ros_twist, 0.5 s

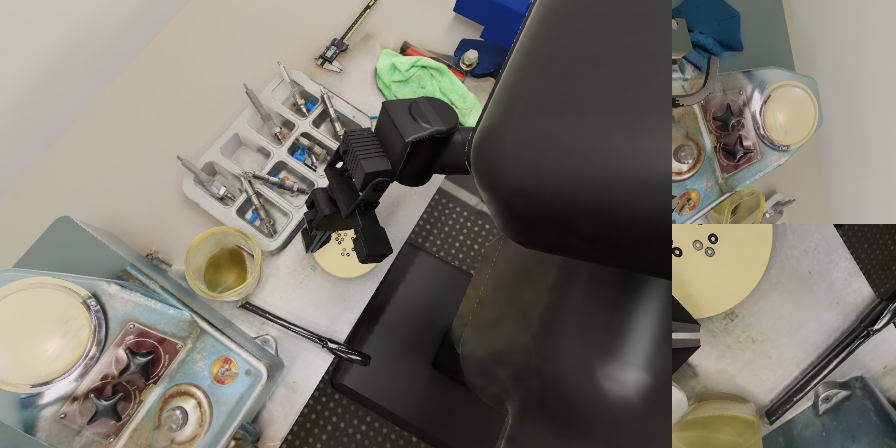R 283 15 45, 21 53 -82, 66 54 51, 5. L 256 432 316, 77 -31 -56, -38 -93 -1, 107. Camera 164 143 726, 13 -26 -96, -88 -47 0

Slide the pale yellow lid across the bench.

right_twist: {linear: {x: 0.005, y: 0.006, z: -0.032}, angular: {x: -0.01, y: 0.01, z: 0.01}}
right_gripper: {position: 0.000}
left_twist: {linear: {x: 0.000, y: 0.000, z: 0.000}, angular: {x: 0.00, y: 0.00, z: 0.00}}
left_gripper: {position: 0.107}
